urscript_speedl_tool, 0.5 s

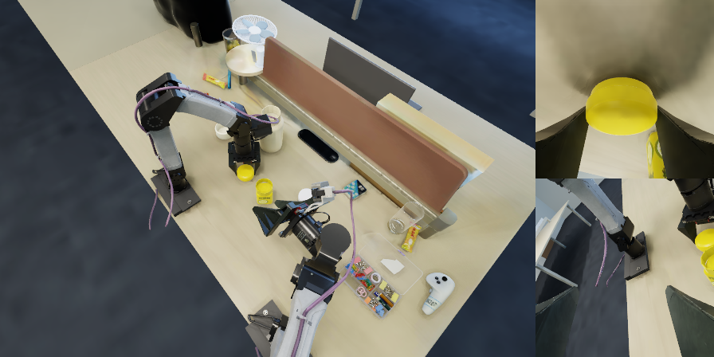R -1 604 276, -62 -1 79, 61 63 48, 86. L -91 852 534, -1 100 -1, 100 1 6, 64. Camera 877, -1 86 51, 100 1 0

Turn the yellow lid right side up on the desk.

speedl(in_tool([0.000, 0.001, -0.001, -0.01, 0.01, 0.00]), a=5) # right
rq_move(0) # right
speedl(in_tool([0.000, 0.000, 0.000, -0.01, 0.00, 0.00]), a=5) # left
rq_move(0) # left
